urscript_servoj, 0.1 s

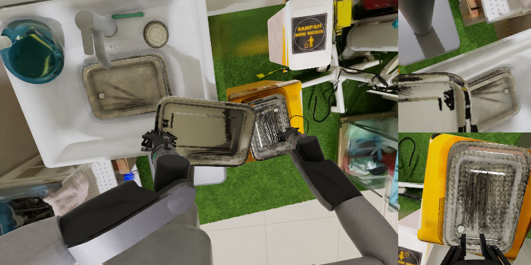R joints 67 84 -125 -97 -99 -40 3, 172 -454 -141, -9 -2 -100, -29 96 0, 21. L joints -124 -4 123 -96 -22 -22 -73, 309 -6 143, 6 29 -96, 25 92 29, 14. Camera 508 -149 747, -33 4 -94, -10 -99 -1
servoj([1.1776, 1.4699, -2.1851, -1.6997, -1.7201, -0.7065, 0.0586]) # right
rq_move(180) # right
servoj([-2.1561, -0.0695, 2.1433, -1.6787, -0.3908, -0.3905, -1.2693]) # left
rq_move(205) # left

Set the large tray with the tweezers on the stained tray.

rq_move(182) # right
servoj([-2.2319, -0.0995, 2.1558, -1.6667, -0.4479, -0.4175, -1.3116]) # left
rq_move(255) # left
